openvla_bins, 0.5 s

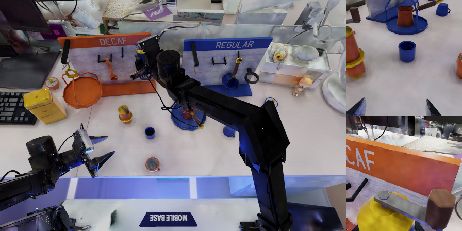R -107 -207 702, -58 -61 54, 81 -50 30, 36. L -218 100 681, 80 -30 51, 53 75 -40, 57. Camera 716, 2 -48 -88

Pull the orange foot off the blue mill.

132 168 89 125 120 105 63 127 128 129 127 129 128 168
